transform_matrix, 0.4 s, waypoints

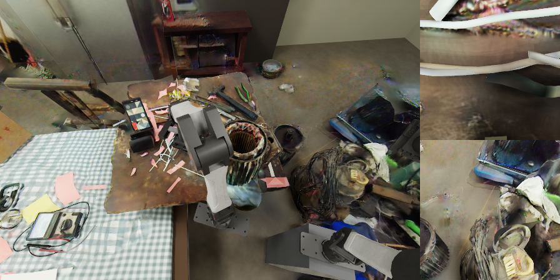R 310 -308 211, 70 -27 -66, -36 -93 1, 46. L 236 352 23, -4 -2 -100, 100 -5 -4, 39. Camera -122 191 728, 51 15 -84, 27 -96 -1
right matrix: 0.616 -0.357 0.702 0.310 -0.230 -0.934 -0.274 -0.308 0.753 0.008 -0.658 0.211; gripper: 0.046
left matrix: 0.053 0.998 -0.038 0.236 0.998 -0.054 -0.021 0.352 -0.023 -0.037 -0.999 0.023; gripper: 0.039

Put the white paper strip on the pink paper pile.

right matrix: 0.617 -0.356 0.702 0.310 -0.229 -0.934 -0.273 -0.308 0.753 0.008 -0.658 0.211
left matrix: 0.071 0.997 -0.014 0.240 0.997 -0.072 -0.010 0.355 -0.011 -0.013 -1.000 0.011; gripper: 0.041
